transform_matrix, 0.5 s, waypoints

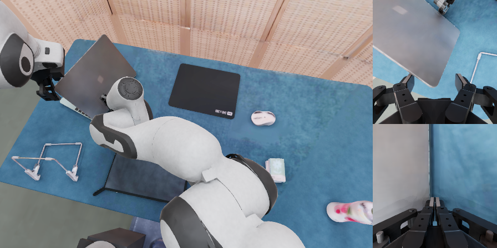R 539 404 24, 13 51 -85, -22 -82 -53, 1. L 498 527 200, 4 14 -99, -92 -38 -9, 66. Camera 228 12 786, 38 9 -92, 23 -97 0
right matrix: 0.967 -0.219 0.134 0.539 -0.257 -0.818 0.514 0.404 -0.003 -0.531 -0.847 0.024; gripper: 0.001
left matrix: 0.388 -0.921 0.038 0.498 -0.915 -0.379 0.141 0.527 -0.116 -0.089 -0.989 0.200; gripper: 0.066

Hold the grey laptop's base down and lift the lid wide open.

right matrix: 0.967 -0.218 0.135 0.539 -0.256 -0.815 0.519 0.405 -0.003 -0.537 -0.844 0.027; gripper: 0.000
left matrix: 0.390 -0.920 0.034 0.485 -0.913 -0.382 0.141 0.486 -0.117 -0.086 -0.989 0.213
